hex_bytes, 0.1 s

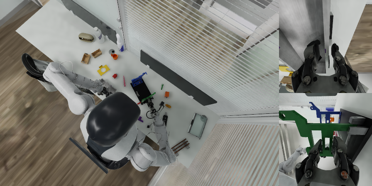R 91 1228 214, -36 -1 93, 0 100 1, 28. L -364 1292 292, 0 100 0, -62 0 -78, 28. Camera 1312, 1 98 22, 100 -1 0

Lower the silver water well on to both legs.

800800800800800800C7E8017F980280B8067FCFFF
